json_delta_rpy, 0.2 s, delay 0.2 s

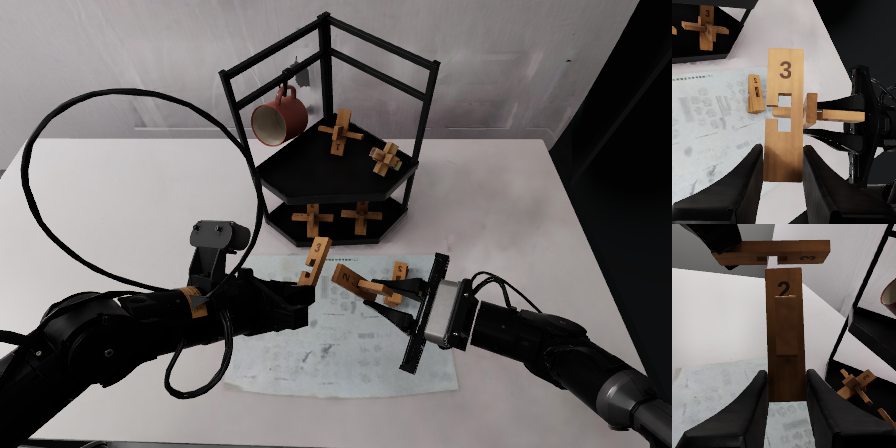R 233 -48 216, 40 90 -19, 90 -35 26, 24. L 207 58 279, 47 -65 -60, -38 -76 53, 24. Camera 10 2 715, 57 2 -82, 2 -100 -1

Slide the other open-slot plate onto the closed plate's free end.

{"right": {"position": {"x": 0.7, "y": -0.3, "z": 0.3}, "grip": 0.12}, "left": {"position": {"x": 0.7, "y": -0.7, "z": -0.4}, "rotation": {"roll": 0.0, "pitch": 0.2, "yaw": 0.0}, "grip": 0.12}}
